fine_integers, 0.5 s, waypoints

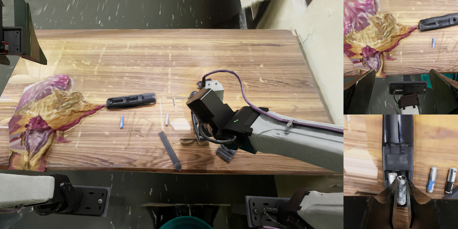R 247 -82 34, 59 12 -80, 18 -98 -2, 13. L 278 355 295, 46 -2 -89, 1 -100 3, 87. Camera 8 0 594, 44 5 -90, 6 -100 -2
24701,-8215,3413,-28993,-2581,-9725,1326,27810,35481,29459,30295,279,7336,8700

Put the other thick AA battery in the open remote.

24602,-8265,3454,-29005,-2720,-9549,2550,27795,35477,29456,30295,273,7327,8700
